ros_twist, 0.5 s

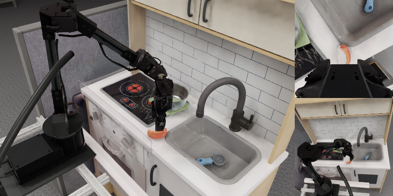R 229 -119 128, 0 1 -100, -52 -85 -1, 51. Camera -184 -579 658, 51 63 -59, 78 -63 0

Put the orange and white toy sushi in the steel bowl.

twist: {linear: {x: 0.002, y: 0.006, z: -0.071}, angular: {x: 0.01, y: 0.01, z: 0.00}}
gripper: {position: 0.052}
